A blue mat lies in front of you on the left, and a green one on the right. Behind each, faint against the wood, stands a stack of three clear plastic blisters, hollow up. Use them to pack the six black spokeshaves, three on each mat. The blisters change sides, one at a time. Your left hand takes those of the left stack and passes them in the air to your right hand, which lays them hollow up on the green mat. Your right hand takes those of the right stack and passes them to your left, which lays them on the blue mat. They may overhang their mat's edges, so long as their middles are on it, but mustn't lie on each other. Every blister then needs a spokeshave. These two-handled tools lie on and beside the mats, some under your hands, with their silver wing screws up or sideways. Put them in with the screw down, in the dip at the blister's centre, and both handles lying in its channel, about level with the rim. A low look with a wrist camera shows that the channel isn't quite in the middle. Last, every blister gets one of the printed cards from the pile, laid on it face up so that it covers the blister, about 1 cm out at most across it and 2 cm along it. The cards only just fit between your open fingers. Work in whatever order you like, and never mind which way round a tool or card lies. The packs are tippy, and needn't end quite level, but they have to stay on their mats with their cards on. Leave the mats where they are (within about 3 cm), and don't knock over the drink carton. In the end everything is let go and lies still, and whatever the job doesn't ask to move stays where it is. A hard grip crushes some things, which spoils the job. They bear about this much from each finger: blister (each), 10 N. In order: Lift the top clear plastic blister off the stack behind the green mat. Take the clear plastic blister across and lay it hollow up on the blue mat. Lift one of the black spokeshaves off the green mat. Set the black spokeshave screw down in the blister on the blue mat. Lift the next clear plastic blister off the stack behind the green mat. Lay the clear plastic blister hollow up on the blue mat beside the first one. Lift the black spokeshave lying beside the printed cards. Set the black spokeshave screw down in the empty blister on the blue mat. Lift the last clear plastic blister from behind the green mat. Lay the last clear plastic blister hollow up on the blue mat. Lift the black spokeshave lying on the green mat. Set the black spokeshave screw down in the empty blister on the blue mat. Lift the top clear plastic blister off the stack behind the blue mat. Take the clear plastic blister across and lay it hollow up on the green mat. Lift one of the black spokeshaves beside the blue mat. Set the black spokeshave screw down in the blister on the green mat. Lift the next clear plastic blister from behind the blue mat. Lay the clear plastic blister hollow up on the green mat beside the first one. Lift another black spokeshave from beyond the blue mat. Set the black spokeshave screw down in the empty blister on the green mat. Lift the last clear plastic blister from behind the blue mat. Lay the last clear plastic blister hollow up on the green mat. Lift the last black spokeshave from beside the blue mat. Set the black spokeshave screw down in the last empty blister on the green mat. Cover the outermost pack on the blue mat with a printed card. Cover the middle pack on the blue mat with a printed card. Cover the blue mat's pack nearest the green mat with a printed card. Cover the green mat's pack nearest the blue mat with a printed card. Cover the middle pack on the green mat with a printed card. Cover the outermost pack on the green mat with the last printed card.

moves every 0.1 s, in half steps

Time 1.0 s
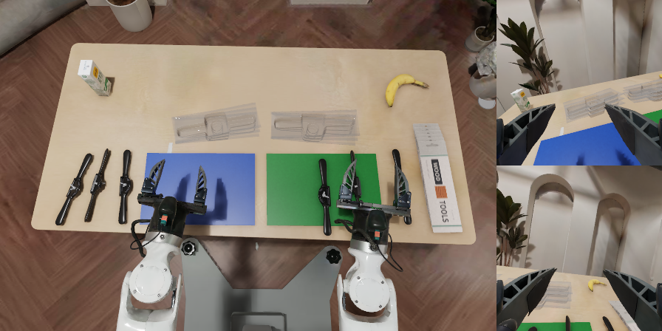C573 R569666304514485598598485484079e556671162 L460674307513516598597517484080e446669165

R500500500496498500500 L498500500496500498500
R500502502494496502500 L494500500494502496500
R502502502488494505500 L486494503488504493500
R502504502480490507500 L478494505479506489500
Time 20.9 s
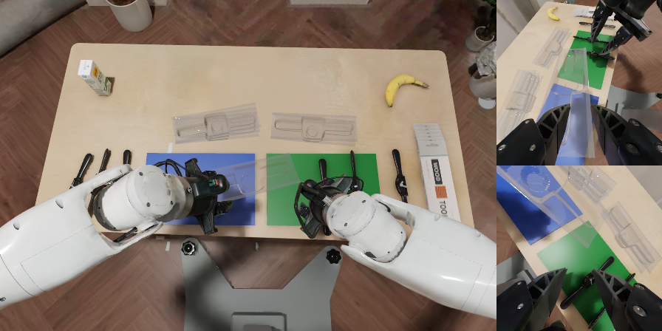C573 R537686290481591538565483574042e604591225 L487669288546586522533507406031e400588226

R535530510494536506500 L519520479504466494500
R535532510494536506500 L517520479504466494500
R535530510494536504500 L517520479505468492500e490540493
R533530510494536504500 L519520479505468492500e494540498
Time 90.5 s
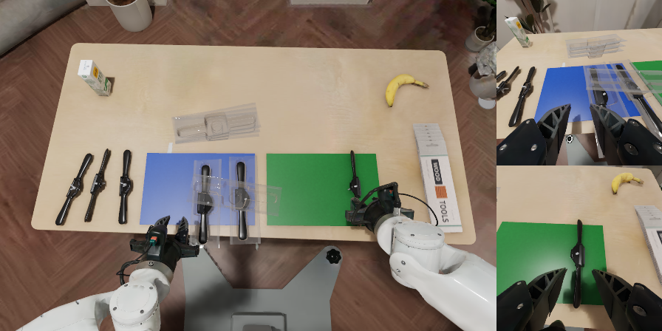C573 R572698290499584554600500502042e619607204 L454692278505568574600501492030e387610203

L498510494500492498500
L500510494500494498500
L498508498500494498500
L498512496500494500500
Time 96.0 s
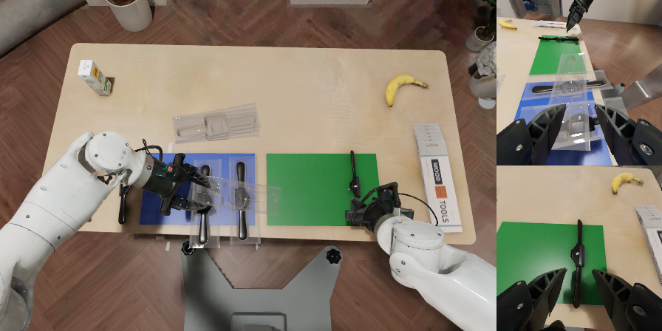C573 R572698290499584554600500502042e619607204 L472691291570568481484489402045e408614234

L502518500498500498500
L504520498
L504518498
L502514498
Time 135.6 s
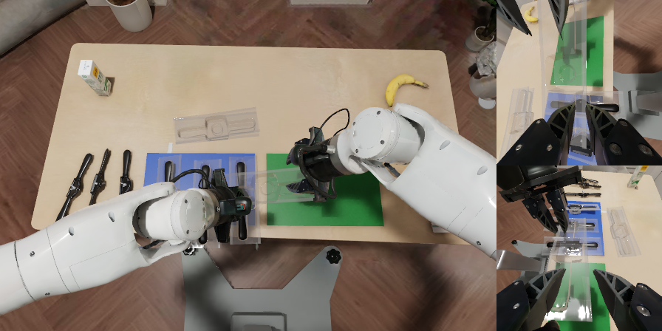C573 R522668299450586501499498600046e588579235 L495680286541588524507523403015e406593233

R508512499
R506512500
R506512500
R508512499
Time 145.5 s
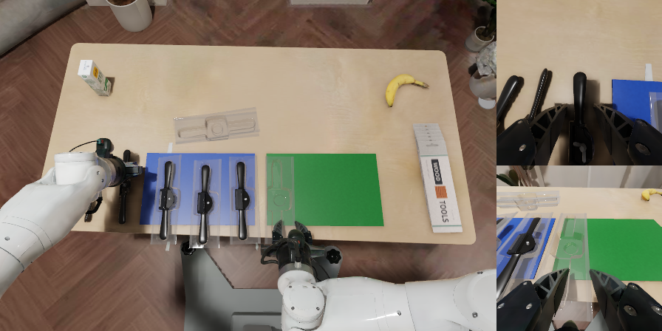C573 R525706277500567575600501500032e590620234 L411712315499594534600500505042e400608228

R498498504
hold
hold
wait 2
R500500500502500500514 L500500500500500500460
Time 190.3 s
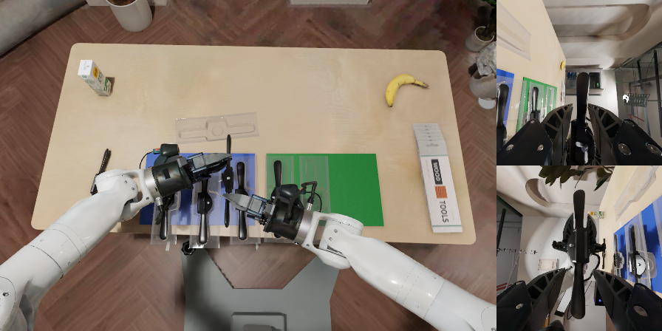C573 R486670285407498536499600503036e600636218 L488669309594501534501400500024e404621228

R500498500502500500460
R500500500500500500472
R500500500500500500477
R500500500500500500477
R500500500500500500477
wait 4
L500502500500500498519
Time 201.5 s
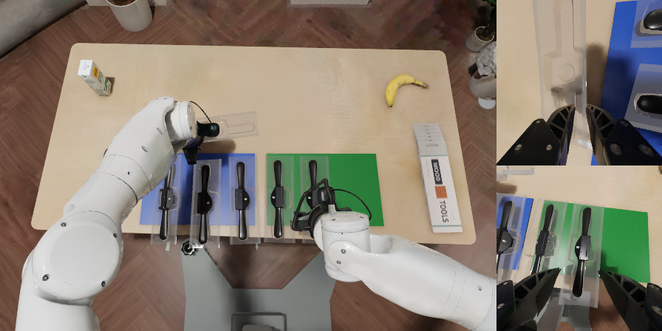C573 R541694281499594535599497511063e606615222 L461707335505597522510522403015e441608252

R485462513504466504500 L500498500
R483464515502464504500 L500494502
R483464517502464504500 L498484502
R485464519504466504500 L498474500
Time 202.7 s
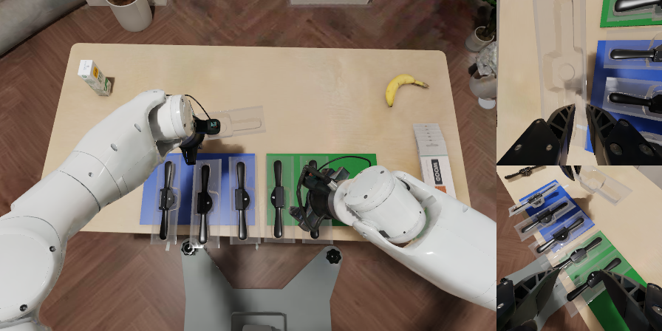C573 R529674288465591523558502581063e608601223 L466689328510597523510522403015e429593248

R481464519504464504500 L531490452499504490500
R483466517504464504500e479442519 L531490452499502490500e457500479
R483466517504464502500e473440520 L533490452501504490500e457504479
R487462521504464500500 L533490452501504490500
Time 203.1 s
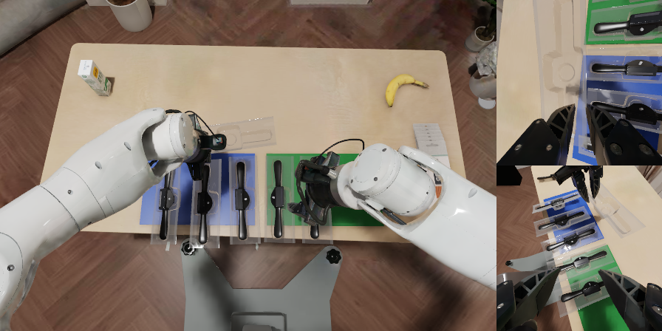C573 R525667290457589513534502594063e604592226 L473687319518596524509522403015e421592244

R483462521504462502500 L531490452501504490500
R483468519504462502500 L531488454501504490500
R481468517504464502500 L529490452499502490500
R481468515502464502500 L531490454499502490500
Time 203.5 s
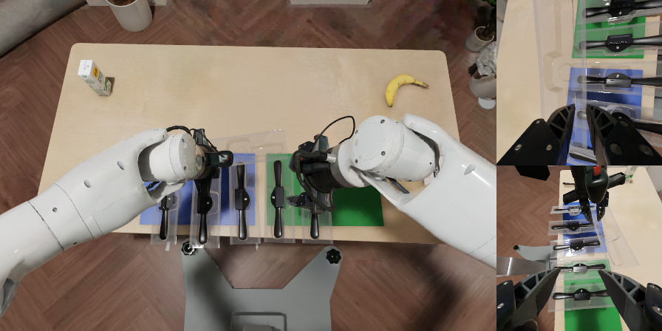C573 R521660293453588502506501600063e598587230 L479685309525594524509522403015e415592240

R491482511502478500500 L531490454501504490500
R499496508 L531490454501504490500
L529490452501502490500
L531490454501502490500e475516482
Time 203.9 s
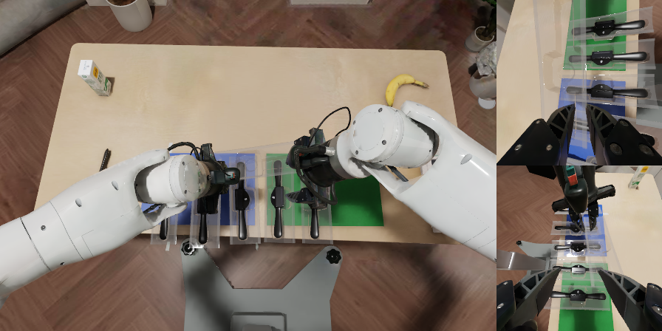C573 R521659294453588500501500600063e596585232 L486683300532592524509523403015e410592237

L531492454499504490500e477518483
L527494458499504492500
L516496471
L513496477500500496500
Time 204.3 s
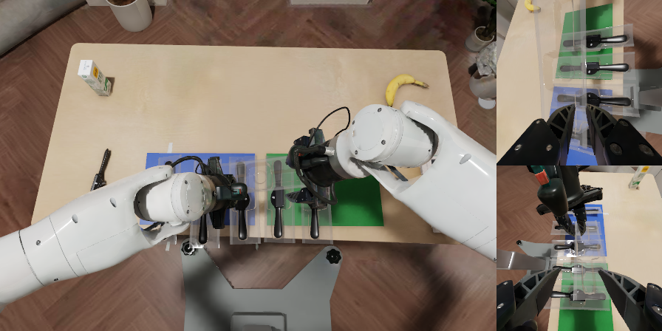C573 R521659294453588500500500600063e595585232 L491682293537590524508522403015e407595235

L511496479502500494500
L511498479
L507500488
L505500492500502498500
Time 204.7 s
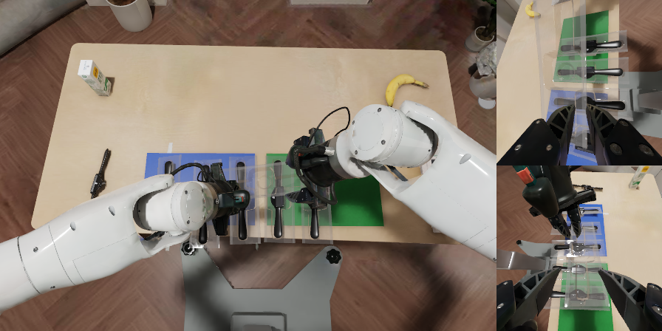C573 R521659294453588500500500600063e595585232 L493681290539589524508523403015e406595234

L505500490
L503500490
L503500492500500498500
L504500494
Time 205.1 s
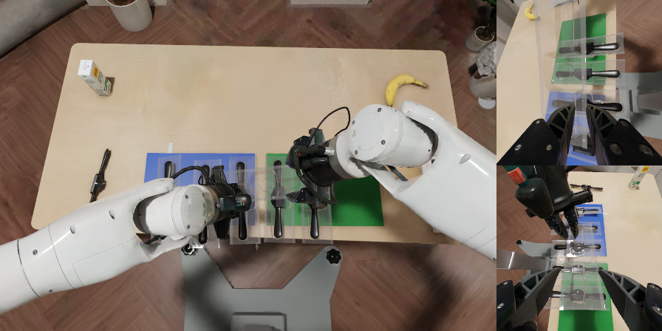C573 R521659294453588500500500600063e595585232 L494681288540589524508523403015e405595233

L505498492
L503498492500500498500
L502500494
hold
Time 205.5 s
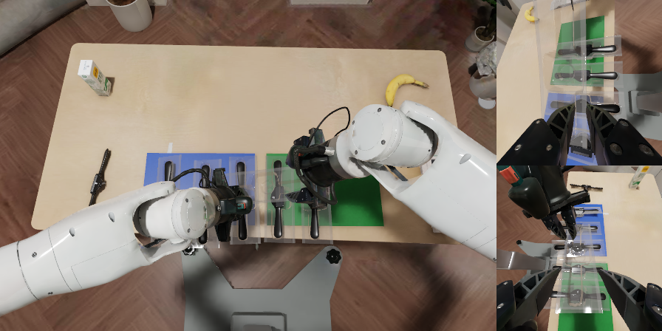C573 R521659294453588500500500600063e595585232 L495680287541588524508523403015e405596233

hold
hold
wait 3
R500504504500500500482
R501508508500500502482
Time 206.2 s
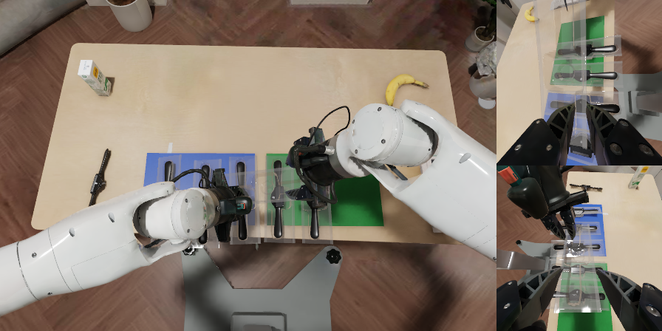C573 R521659295453588500500500600052e595585232 L495681287541588524508523403015e405596233

R503522514498498502489
R505532518
R503524512
R503522508
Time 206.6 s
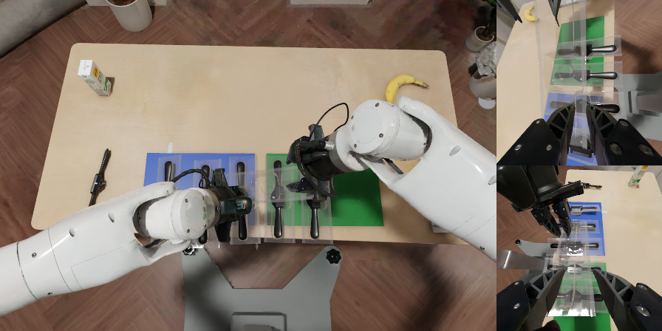C573 R521663298452588500499500600046e593588234 L495681287541588524508523403015e405596233

R505524508500498500500
R506526508
R502516504
R502512500
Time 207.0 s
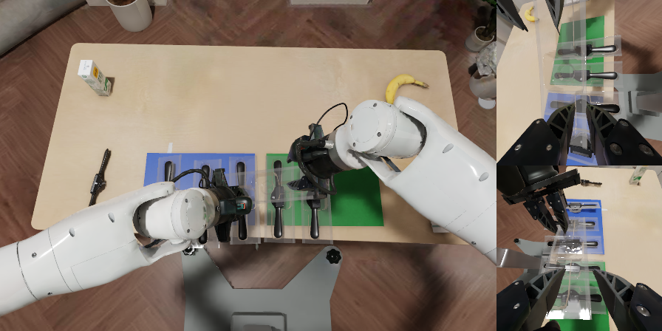C573 R522666299452588499498500600046e592589235 L495681287541588524508523403015e405596233

R504514498
R504514500
R504514500
R504512500
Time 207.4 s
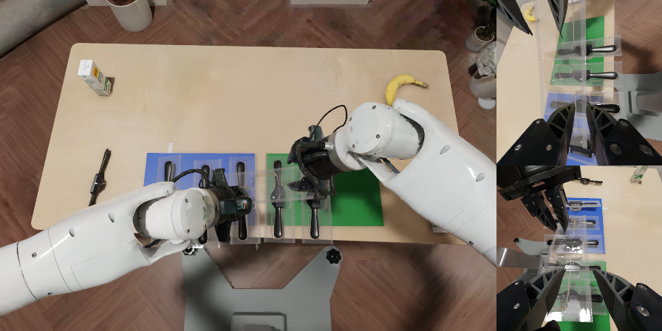C573 R523668299452588499498500600046e592590235 L495681287541588524508523403015e405596233

R504514498
R506512500
R506510500
R504506500
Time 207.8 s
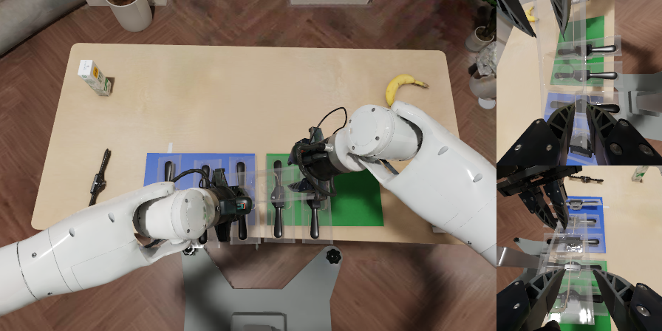C573 R523670299452588499498500600046e592591235 L495681287541588524508523403015e405596233

hold
hold
hold
hold
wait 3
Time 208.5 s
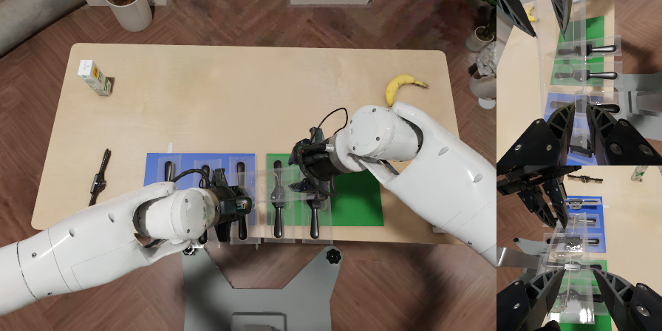C573 R523670299452588499498500600046e592591235 L495681287541588524508523403015e405596233

R500500500500500502484
R500500500500500502484
R498500500500500500491
R498498500
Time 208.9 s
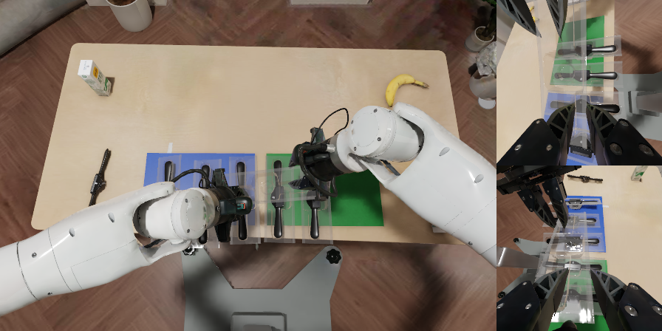C573 R524670299452588499499500600033e593591235 L495681287541588524508523403015e405596233

hold
hold
R498498500500500500507
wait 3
L500500500500500500513
L500500500500500500513
L500500500500500500508
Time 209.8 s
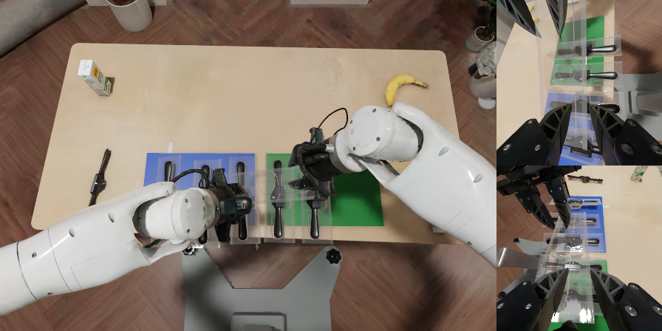C573 R523670299452588499499500600033e593591235 L495681287541588524508523403027e405596233

hold
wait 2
L498494498
L494488496
R502500500 L482478495500498498500
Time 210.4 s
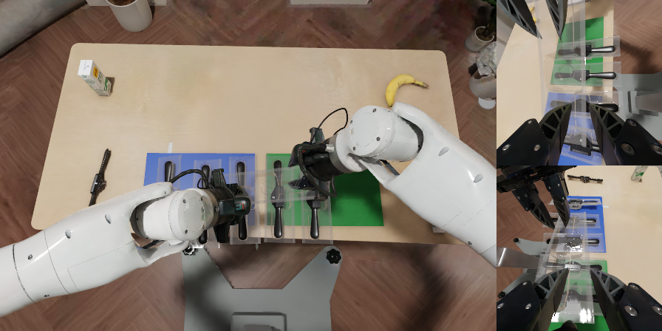C573 R523670299452588499499500600033e593591235 L494679286541588524508522403027e404595231

R504500500 L472470494500496498500
R514496501 L460474497500490498500
R524492500 L452482499500486498500
R538492500502506502500 L446498501500482498500
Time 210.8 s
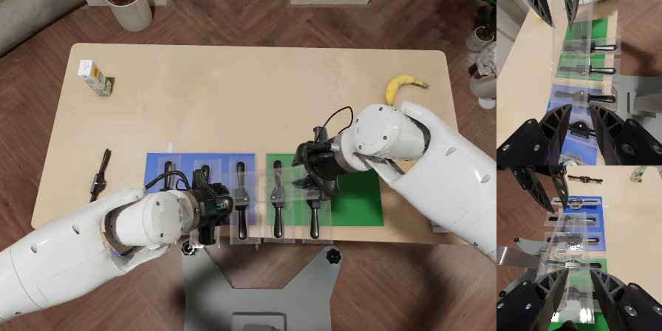C573 R526669299452588500499500600033e595591233 L485675286541587527516522404027e398595224

R546496495502512502500 L444510504500480496500
R547504489502522504500 L444516502498480496500
R543510485504530506500 L444516500498480496500
R541516481504534506500 L444516502498480496500
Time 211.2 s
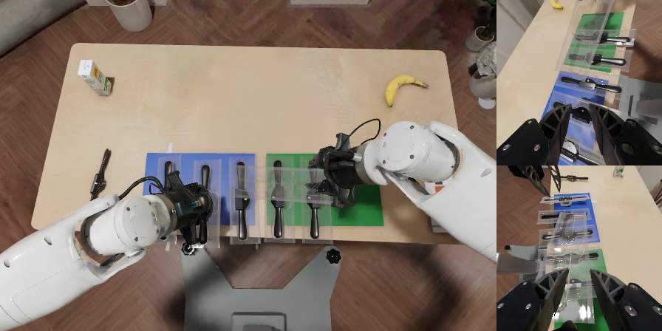C573 R535670298451586511516497599033e604592226 L474677287539586532531521407027e392597216

R539518477504536506500 L444516502498480496500
R537520476505536508500 L444516502498478496500
R538522474505536508500 L444516502498478496500
R538522474505538508500e546538435 L444518502498480496500
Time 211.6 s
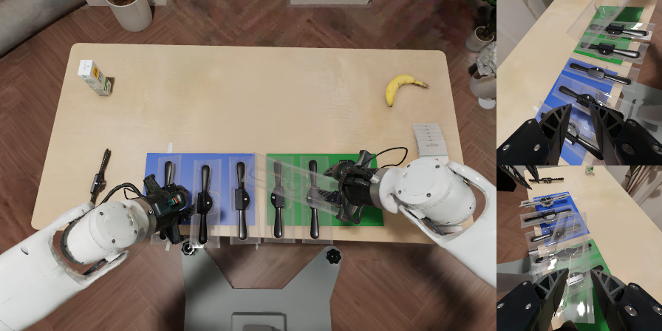C573 R542673294452583529542493590033e614596214 L463680287536585537545519413027e389599208

R536522474505538508500e540538435 L444516502498480494500
R536526472503536508500 L442516504498478496500
R538526472503536508500 L442516504498478496500
R538524474505538508500 L442518502498480496500
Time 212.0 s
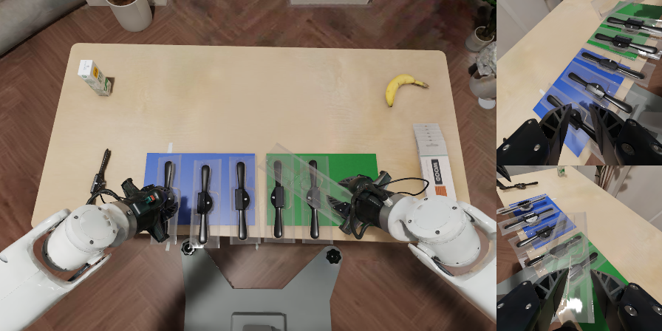C573 R549676291458579545566492575033e620601202 L451682288533585542558516420027e386600201

R536524474505538508500 L440518504498480496500
R534524472503536508500 L442516504498478496500
R536524474504536506500 L442516504498478496500
R536526474504536506500 L442518502498480496500
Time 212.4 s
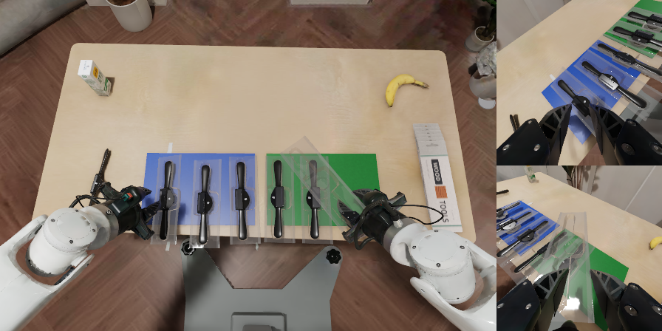C573 R557679287469574559584492554033e623604193 L440685289530584545570514430027e385601196

R534530472503536508500 L440518502498480496500
R536538472503536508500 L442516502498478496500
R536544470503536508500 L442516504498478496500
R534548470502536506500 L442516504498480496500
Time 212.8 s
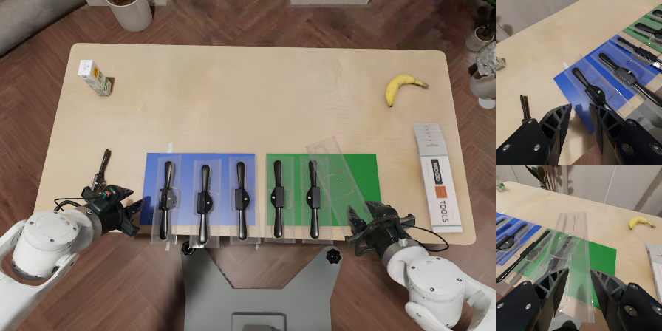C573 R564685284482570569596495529033e624606189 L428688290525584549580510441027e384602192

R532550470502536506500 L440516502498480496500
R526548472500530506500 L440516502498480496500
R520544475500524506500 L440518502498478498500
R515532481500518504500 L440518504498478498500
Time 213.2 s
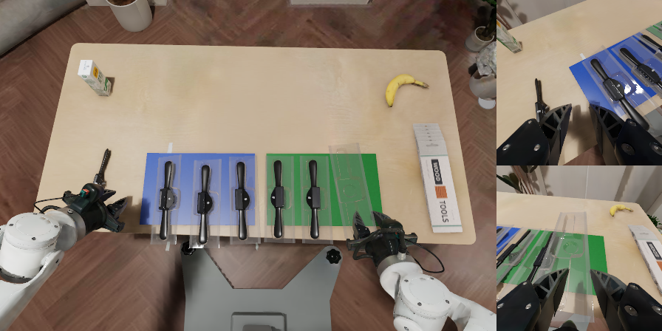C573 R570692280495567574600499508033e624608189 L417691291520584551588507453027e384602190

R511526483498512502500 L444518502498480496500
R507518490500508502500 L440516502498480496500
R507516492500508500500 L440516502498478496500
R509514491498508500500 L440516504498478496500
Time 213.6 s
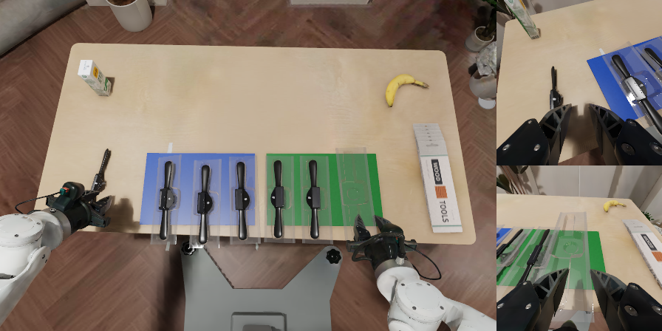C573 R572695278499567574600500501033e624609190 L405694292515584553594504467027e384603189

R505514492498506502500e500510496 L446516501498482496500
R506510494e500510494 L464512500498488500500
R506510494 L474510500498490500500
R506506496 L474508502500490498500
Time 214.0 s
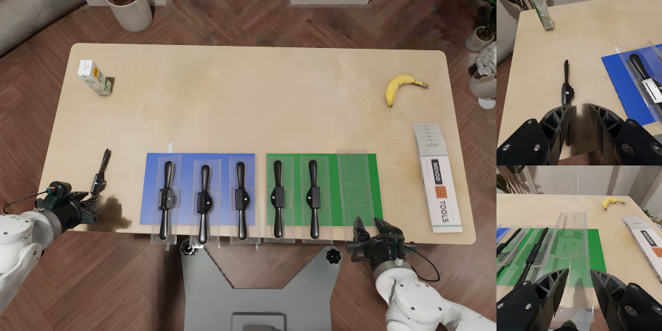C573 R572696278500567574600501500033e624610189 L398696293511584554597502476027e384603189

R506504498 L470508500500490498500
R504502500 L484506499
R504502500 L488506499498496500500
R504502500 L486506501
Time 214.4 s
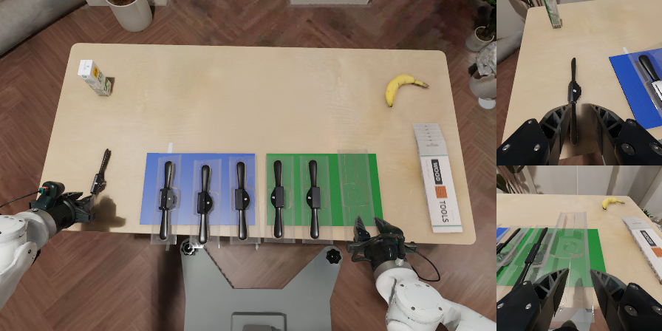C573 R572696278500567574600501500033e624610189 L394696293510584554598501480027e384603189

L484506501500496500500
L486506499500494498500
L488506499
L488504499498496500500
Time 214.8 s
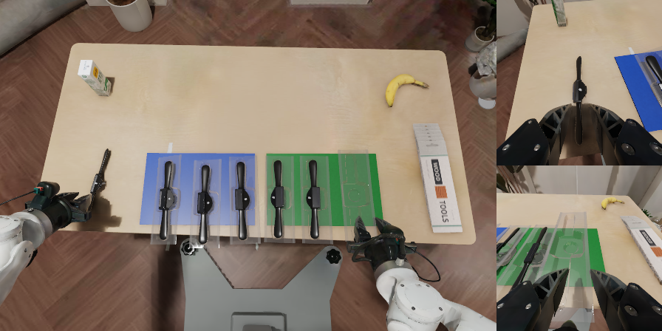C573 R572696278500567574600501499033e624610189 L391697293509584554599500484027e384603190

L492504501
L496504500
hold
hold
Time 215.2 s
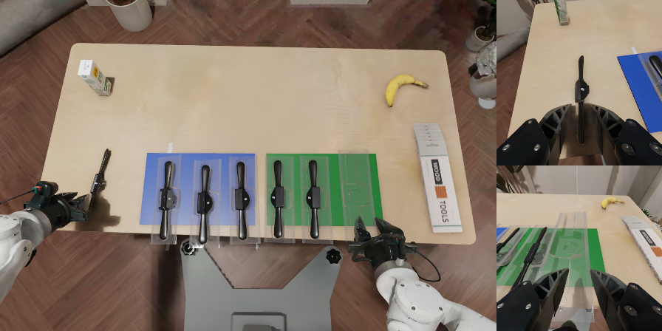C573 R572696278500567574600501499033e624610189 L390698293508584554599501484027e384603190

hold
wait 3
R500506498 L500504500500500500515
R500510498 L500508502500500500515
R498522498502500502500 L500520502500500500508
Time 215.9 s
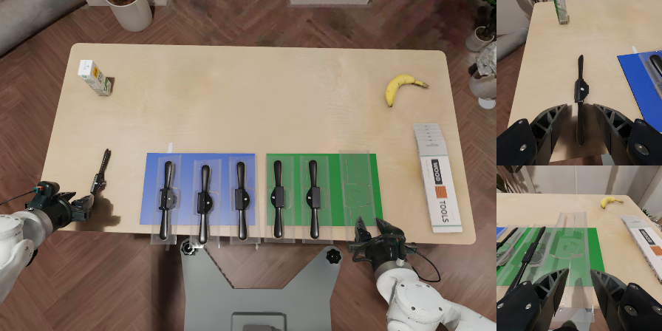C573 R573697278500567575600501499033e624610189 L391699293508584554599500484041e384603192

R496528496 L500530504
R497534492 L500538502
R496530496500498502500 L500536502
R496522498 L498528500
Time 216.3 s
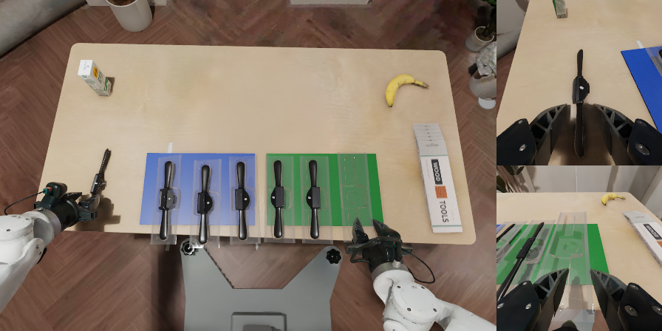C573 R573703277499566575600502499033e623612191 L391705294509584554599500484042e385603196

R496516496 L498522500
R496512498 L498520500
R496510498 L498516500
R496508500 L498514500
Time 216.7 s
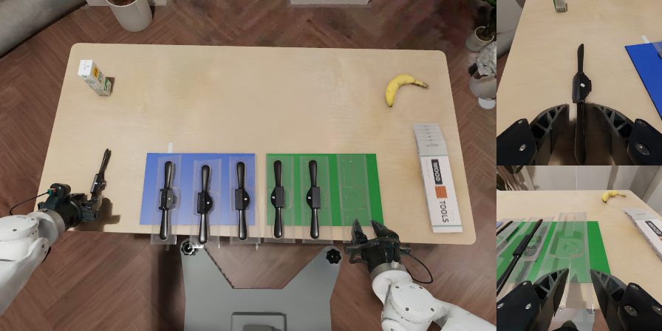C573 R573705277499566575600502499033e623613192 L391709295508584554599500484042e386604199

R496510500 L500512502
R496512498 L500510500
R496512498 L500510500
R494508498 L500510500
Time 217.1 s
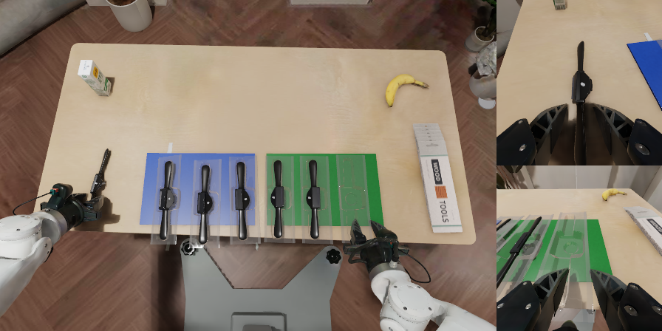C573 R573707277499566575600502499033e622614193 L391711295508584554599500484042e386604201

R494502498 L500510500
R496500498 L500506500
hold
hold
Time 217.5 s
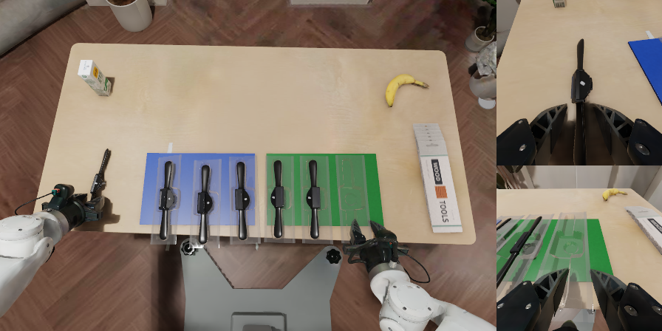C573 R573707277499566575600502499033e622614193 L391712295508584554599500484042e386604201

hold
R498500500500500500514 L500500500500500500460
R498500500500500500509 L500500500500500500460
L500500500500500500473
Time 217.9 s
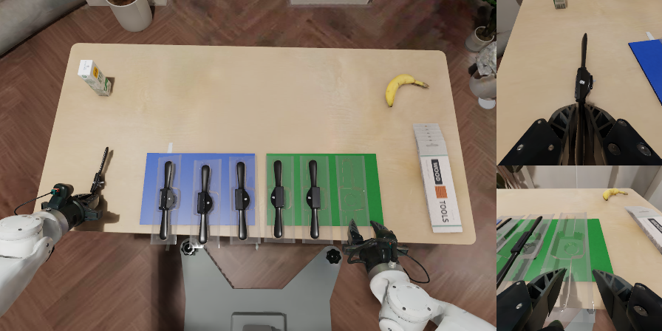C573 R573707277499566575600502499043e622614193 L391711295508584554599501485013e386604201

L500500498500500498488
L500500496500500498489
L500500498500500500489
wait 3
R500494498
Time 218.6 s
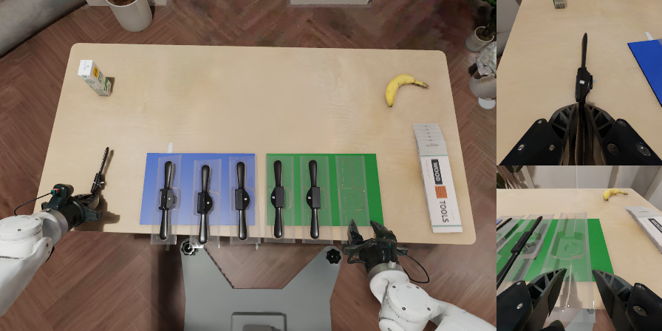C573 R572707277499566575600503499043e622614192 L391711295509584554599500484012e386604201

R500486496
R502470494500498500500 L500498498
R500456494500496498500 L500496498
R490446505500490496500 L498482500
